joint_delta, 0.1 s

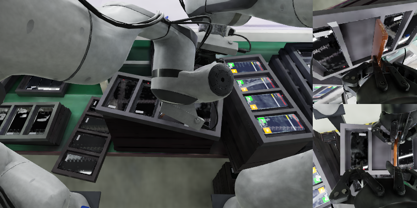R joints 1 -4 13 -125 13 104 20, 416 -146 455, -31 14 -94, 23 97 7, 67. L joints -25 -4 -32 -136 49 130 -71, 376 -57 424, 57 23 -79, 22 88 42, 11. Camera -123 -5 991, 62 1 -79, 2 -100 0

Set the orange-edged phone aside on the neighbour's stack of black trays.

R500500500500500500500499 L497497498515489486515490
